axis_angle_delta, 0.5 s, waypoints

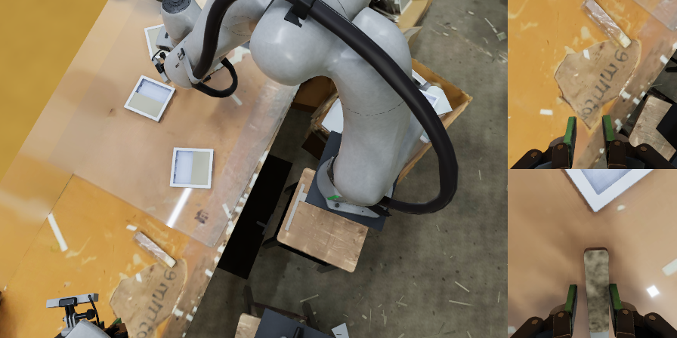R 529 -431 17, 0 0 -100, 81 -58 0, 38. L 390 269 232, 11 -16 -98, -85 -53 0, 32. Camera 165 8 1007, 9 -22 -97, -93 -37 0

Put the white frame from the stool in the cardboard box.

right position: -0.3 1.4 4.8; rotation: -0.08 0.02 -1.00 2.0; gripper: 3.2
left position: 0.0 0.1 0.0; rotation: -0.24 -0.14 0.96 0.1; gripper: 3.2
